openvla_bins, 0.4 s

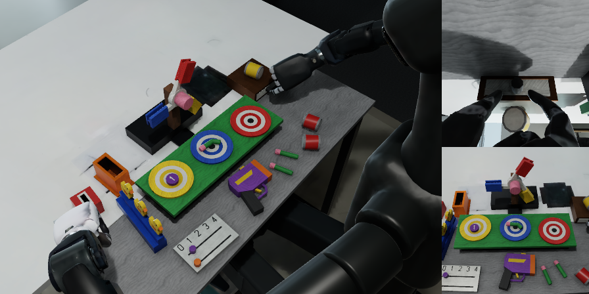R 162 -172 1413, -45 12 88, -70 56 -44, 31, tips 12 95 169, 13 144 186, -2 93 119, -22 96 123, -41 100 123. L -222 172 941, 44 36 82, -45 -70 55, 0, tips 31 117 162, 31 141 169, 30 105 106, 50 108 102, 68 113 99. Camera 1036, 0 -62 -78

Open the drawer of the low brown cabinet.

118 128 140 128 128 128 81 128 128 128 128 128 128 128 128 128 128 128 128 128 128 128 128 128 128 128 128 128 0 128 128 128 128 128 128 128 128 128 128 128 128 128 128 128
